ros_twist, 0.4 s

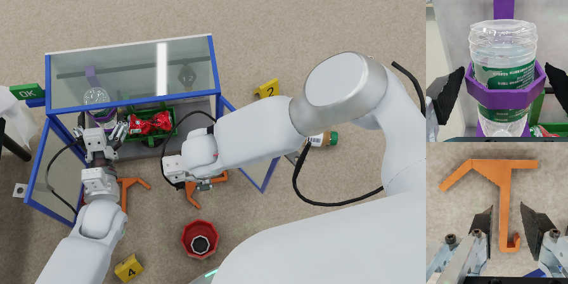R 415 16 42, 9 3 -100, 99 -10 9, 29. L 607 214 218, 99 -13 -11, -13 -99 0, 81. Camera 103 66 1172, 34 -9 -94, -25 -97 0

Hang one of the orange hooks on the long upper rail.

right_twist: {linear: {x: 0.006, y: -0.003, z: -0.055}, angular: {x: 0.00, y: -0.01, z: 0.00}}
right_gripper: {position: 0.000}
left_twist: {linear: {x: -0.075, y: 0.007, z: 0.004}, angular: {x: 0.00, y: 0.00, z: 0.00}}
left_gripper: {position: 0.082}
